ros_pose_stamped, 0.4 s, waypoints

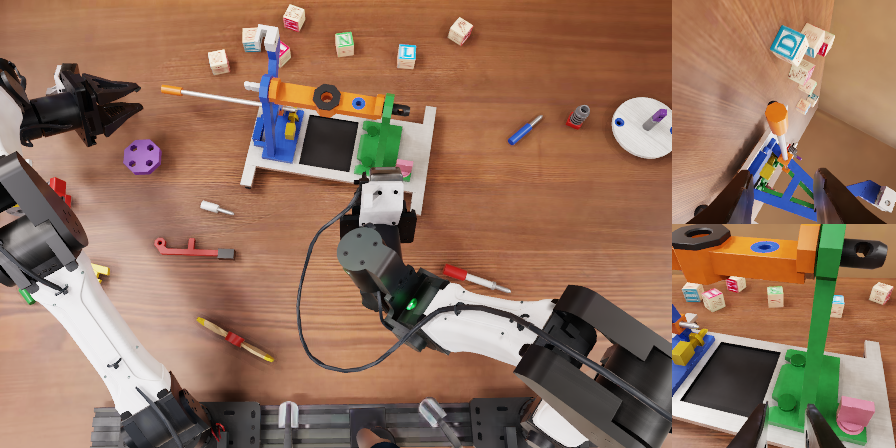R 337 -15 130, 96 3 -28, 4 -100 0, 19. L 501 361 92, 47 -79 -39, 49 -13 86, 31. Camera 37 35 886, 30 0 -95, -1 -100 -1
right_pose: {position: {x: 0.3371, y: -0.0148, z: 0.1302}, orientation: {x: -0.801, y: -0.013, z: -0.598, w: 0.012}}
right_gripper: {position: 0.0186}
left_pose: {position: {x: 0.5015, y: 0.3606, z: 0.0916}, orientation: {x: 0.750, y: 0.365, z: 0.049, w: 0.549}}
left_gripper: {position: 0.0315}

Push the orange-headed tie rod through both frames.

right_pose: {position: {x: 0.3566, y: -0.0054, z: 0.1058}, orientation: {x: -0.793, y: 0.003, z: -0.610, w: -0.002}}
right_gripper: {position: 0.0175}
left_pose: {position: {x: 0.5057, y: 0.3536, z: 0.0838}, orientation: {x: 0.738, y: 0.359, z: 0.041, w: 0.570}}
left_gripper: {position: 0.0327}
